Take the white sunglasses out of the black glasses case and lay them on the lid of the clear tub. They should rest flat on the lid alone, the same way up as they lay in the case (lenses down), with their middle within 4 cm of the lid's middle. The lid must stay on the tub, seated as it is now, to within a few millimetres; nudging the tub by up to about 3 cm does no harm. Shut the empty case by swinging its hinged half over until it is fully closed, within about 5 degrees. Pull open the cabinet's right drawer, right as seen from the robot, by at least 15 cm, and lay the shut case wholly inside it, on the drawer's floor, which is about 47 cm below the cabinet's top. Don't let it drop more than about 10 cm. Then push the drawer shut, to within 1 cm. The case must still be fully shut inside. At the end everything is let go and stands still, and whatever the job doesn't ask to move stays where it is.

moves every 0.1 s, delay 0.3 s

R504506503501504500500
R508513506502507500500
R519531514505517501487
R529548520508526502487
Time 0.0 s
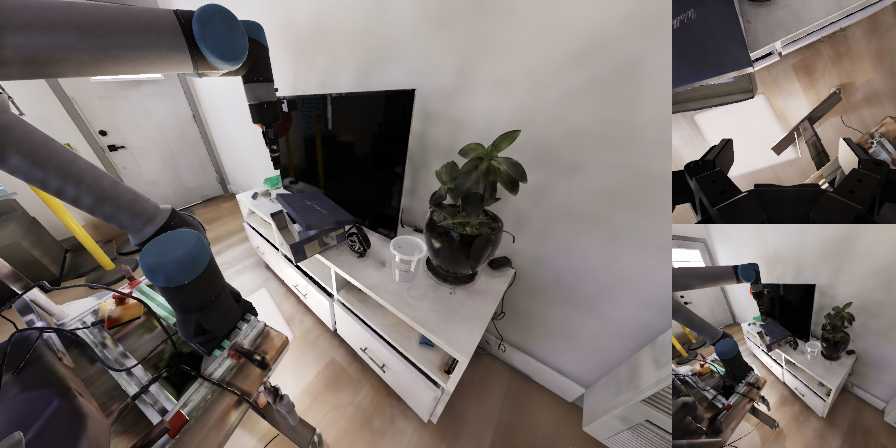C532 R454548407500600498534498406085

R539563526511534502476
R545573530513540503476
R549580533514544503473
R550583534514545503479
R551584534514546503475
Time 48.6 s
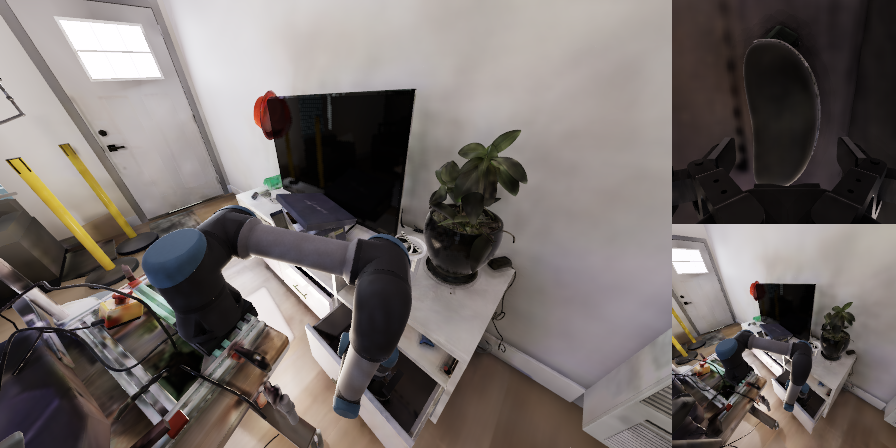C532 R521752352487598514427500432077

R503403466516499501460
R496412458519499499468
R485430443522498496466
R475445431525498494474
R467461420527497492472
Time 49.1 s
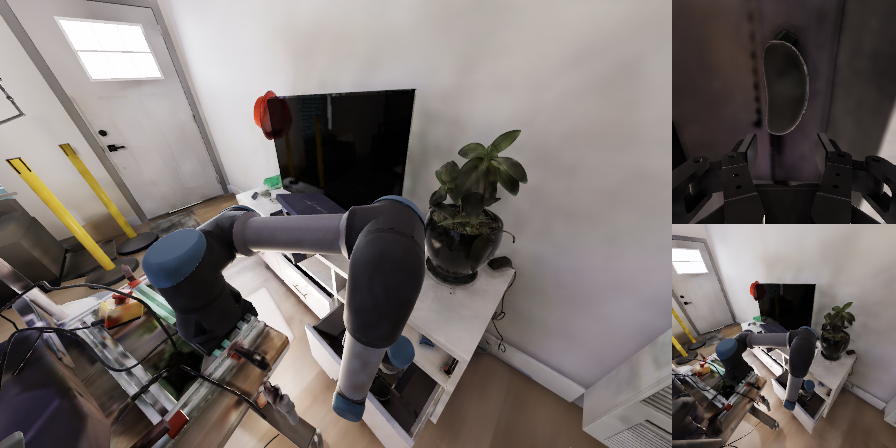C532 R524722344484595527428508431040

R461473413529497490478
R465494425525497490482
R471511438521498491486
R483531460514499493493
R492546478509500496500
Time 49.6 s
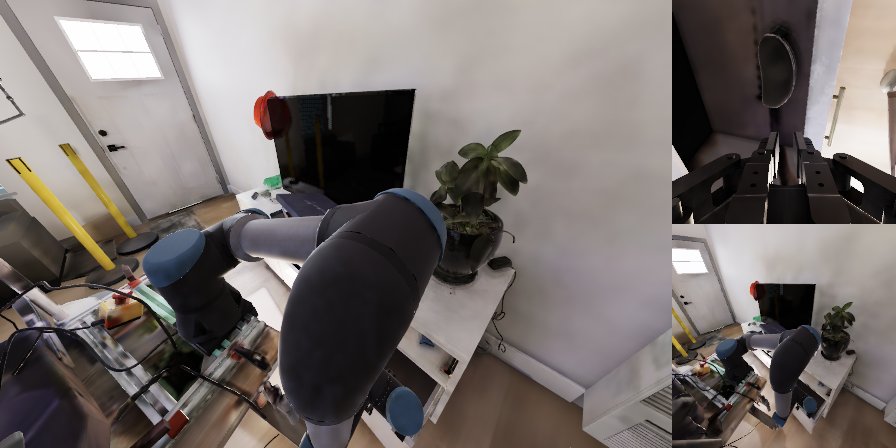C532 R515708322488585551431530434008

R500543493505500498500
R505536502
R509524508
R511515511
R516509516
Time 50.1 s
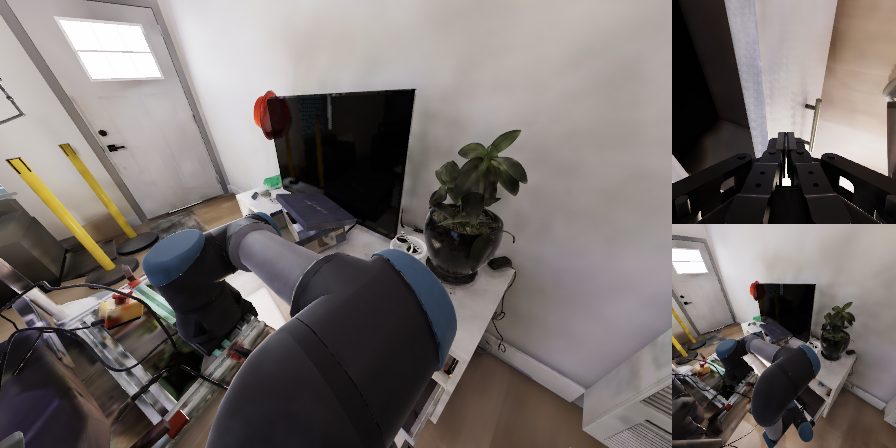C532 R512717313492579561434542438001

R520506520
R529504529
R537503536
R546503545
R552503551
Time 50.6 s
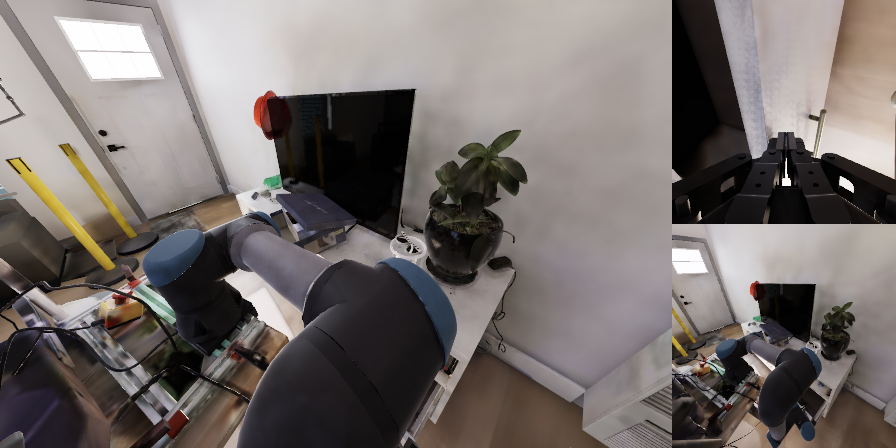C532 R517720317492579561433542438001

R556503555
R558503557
R552503551
R545503545
R534502535
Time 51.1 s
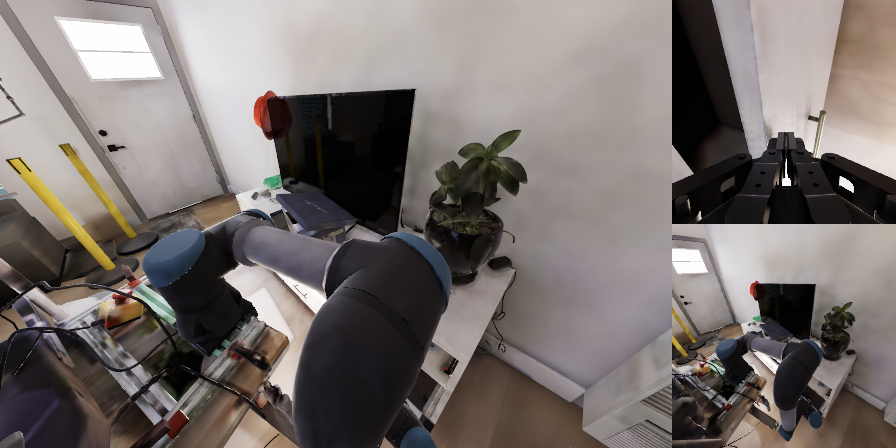C532 R531721330492579561433542438001

R526502528
R518502520
R512503515
R507503510
R503503506
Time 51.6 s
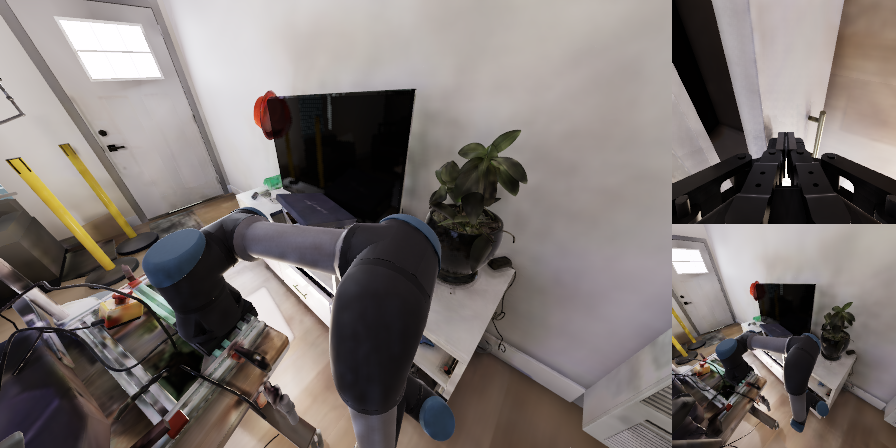C532 R543721341492579561434542438001

R501503504
R500503503
R499503502
R499502502
R499501501
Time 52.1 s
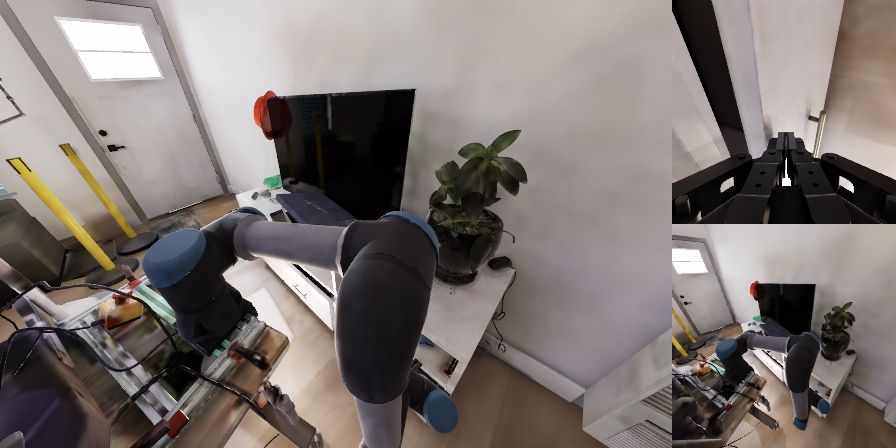C532 R545721343492579561434542438001

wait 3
R496498496
R492495493
R484488485500500500514
R478481478499500500513
R476472473499500499540
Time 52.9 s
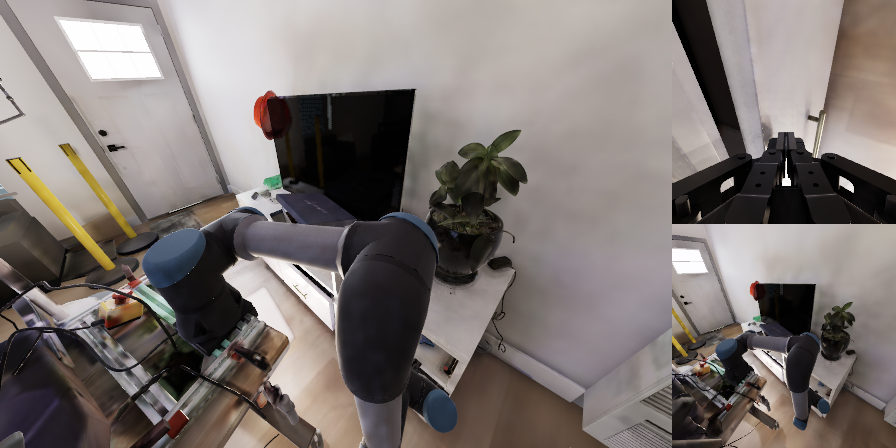C532 R544721344492578562433542438001

R474466471499500499540
R477465473499500499540
R479466475500501499540
R484472480500501499540
R488478484500501500540
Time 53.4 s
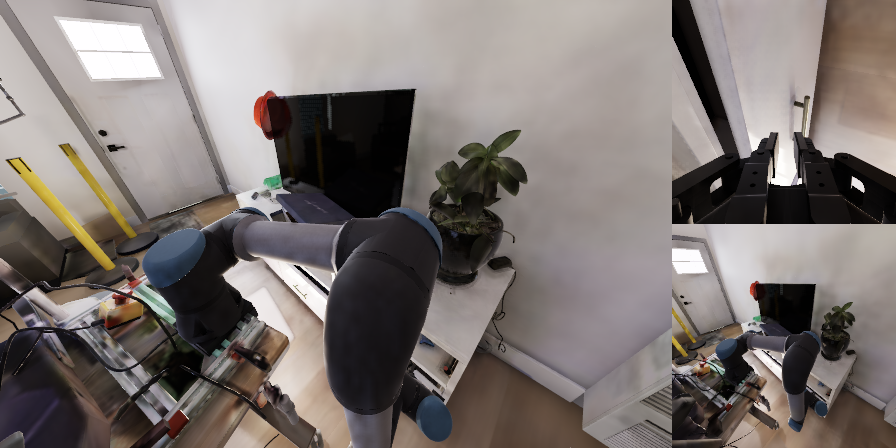C532 R537715338492578562434542438024

R493485489500500500539
R497490492499500500533
R499494494499500500525
R500496496499500499513
R501497496
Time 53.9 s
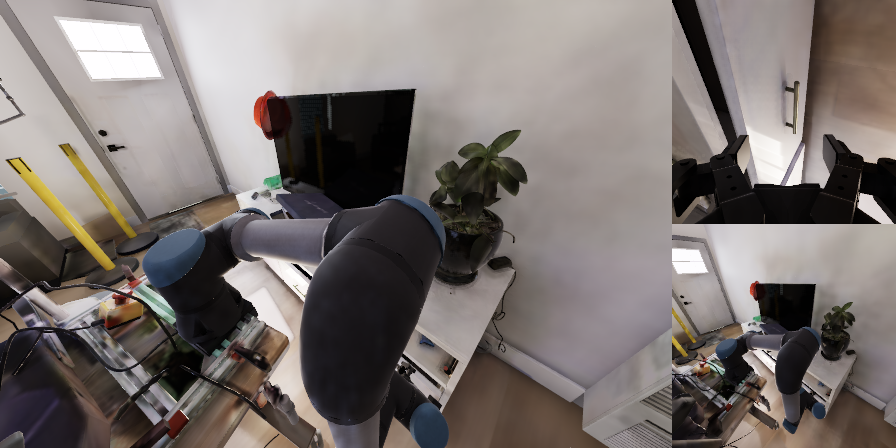C532 R533709334492578562433542438072

R501497496
R502497496
R502498497
R501499498
hold
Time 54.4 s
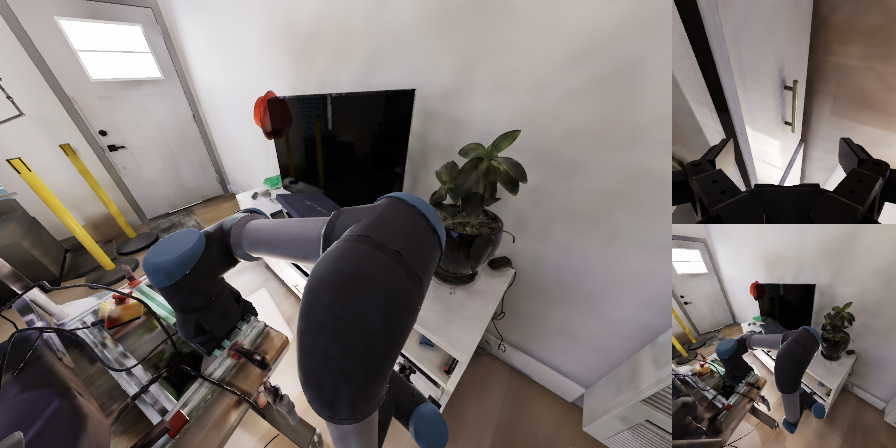C532 R533708333492579561434542438085

hold
hold
hold
hold
hold
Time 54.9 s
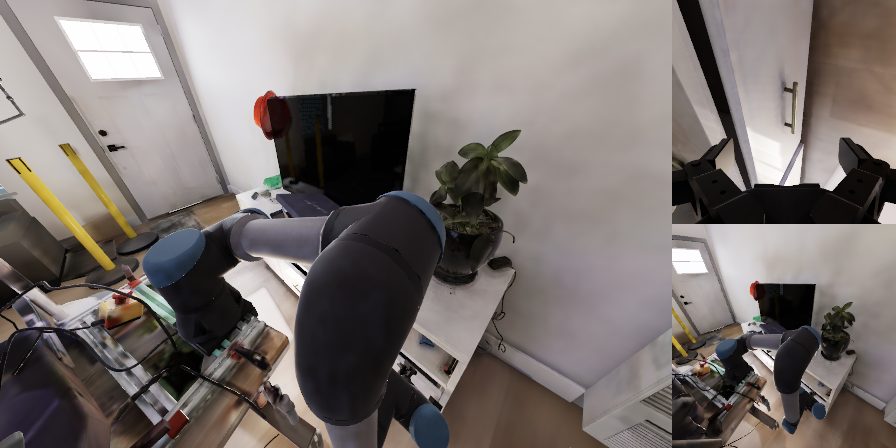C532 R533707332493579561434542438085

hold
hold
hold
hold
hold
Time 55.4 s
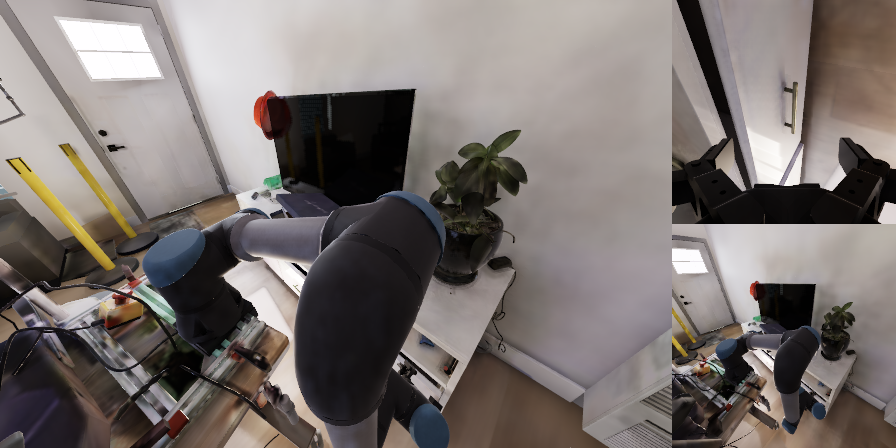C532 R533707332493579561434542438085

hold
hold
hold
hold
hold
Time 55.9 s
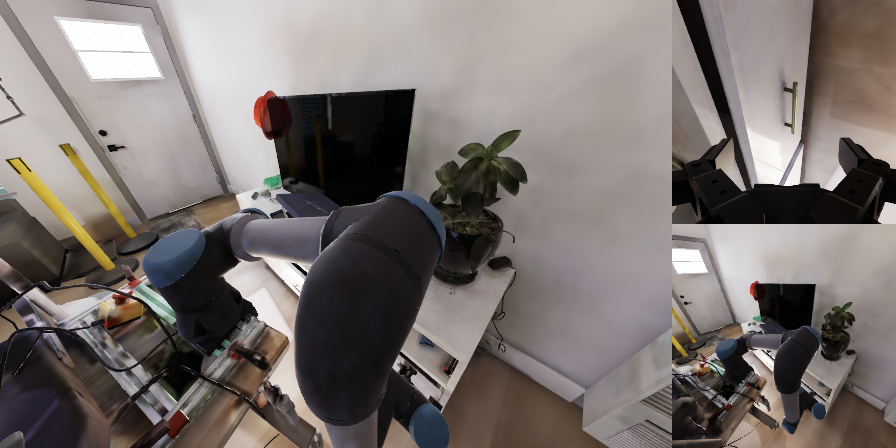C532 R533707333493579561434542438085

done
